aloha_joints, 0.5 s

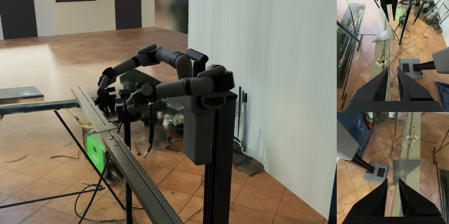R joints -76 76 -74 -101 44 -10 -76, 421 -182 1129, -14 70 -70, 98 21 1, 26. L joints -96 68 -83 -113 59 15 -55, 413 65 1182, 0 -70 -71, -100 0 0, 22. Torso joints 675. Base. Camera 830 1650 1817, -34 -88 -34, -93 36 0
[-1.672, 1.190, -1.454, -1.980, 1.023, 0.254, -0.968, 0.24, -1.323, 1.327, -1.286, -1.756, 0.764, -0.182, -1.320, 0.29, 0.675, 0.000, 0.000, 0.000]

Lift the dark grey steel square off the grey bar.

[-1.672, 1.190, -1.454, -1.980, 1.023, 0.254, -0.968, 0.26, -1.313, 1.322, -1.286, -1.756, 0.770, -0.191, -1.317, 0.23, 0.675, 0.000, 0.000, 0.000]
